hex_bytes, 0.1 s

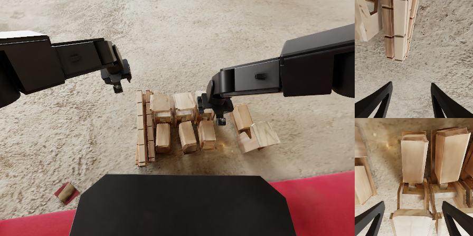R 148 556 337, 1 100 1, -100 1 -5, 82. L -227 510 458, 0 99 17, -96 5 -27, 55. Base. Camera 762, 1 87 49, 100 -1 0

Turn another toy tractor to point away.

80C8068757E881380A2DE800800800800800800732800800800
